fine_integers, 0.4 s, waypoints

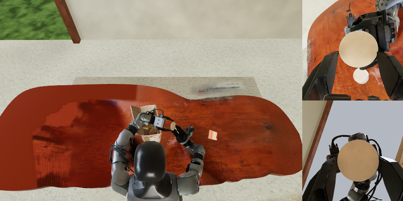R 325 -114 185, 54 64 55, 28 47 -83, 49. L 333 -97 191, -12 -93 -36, -85 28 -45, 49. Camera -127 -7 1117, 57 2 -82, 2 -100 -2
32499,-11363,18537,-9284,3926,-5600,4896,33327,-9686,19114,9808,-19347,12320,4889

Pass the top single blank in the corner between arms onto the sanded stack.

32495,-11353,18514,-9313,3939,-5596,4302,33323,-9694,19120,9797,-19363,12304,6389
